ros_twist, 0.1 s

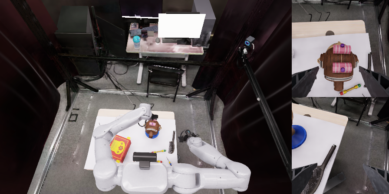R 368 -308 202, 57 13 -81, 26 -97 3, 78. L 457 -25 318, 25 -16 -95, -12 -98 13, 68. Camera -105 -16 1518, 54 3 -84, 4 -100 -1

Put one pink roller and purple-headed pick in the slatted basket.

right_twist: {linear: {x: 0.000, y: 0.000, z: 0.000}, angular: {x: 0.00, y: 0.00, z: 0.00}}
right_gripper: {position: 0.078}
left_twist: {linear: {x: -0.036, y: -0.028, z: -0.078}, angular: {x: 0.21, y: 0.05, z: -0.04}}
left_gripper: {position: 0.068}
